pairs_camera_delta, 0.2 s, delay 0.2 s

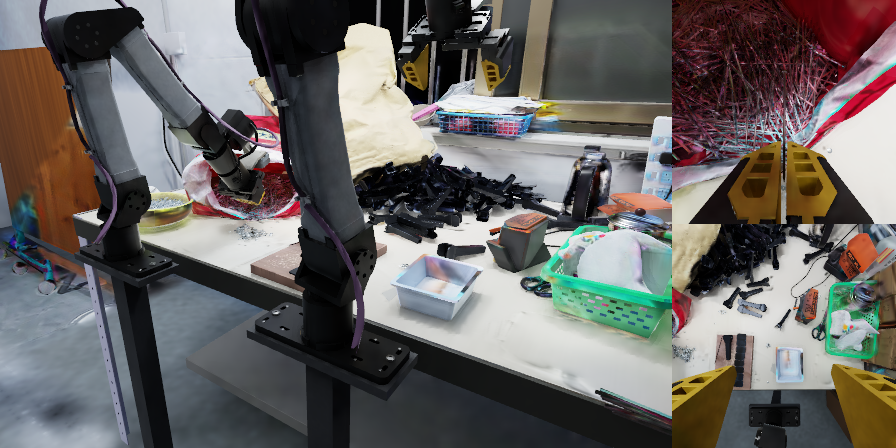R 178 -211 633, 28 69 67, 83 17 -53, 93. L -196 -59 1038, 29 50 82, 91 12 -40, 2. Camera 337, 0 -94 -33

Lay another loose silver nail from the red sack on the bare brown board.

R: position x=+0 y=+0 z=+0 | L: position x=-6 y=-3 z=-4 rotation rx=+0.0 ry=-0.7 rz=+0.9 grip=-2
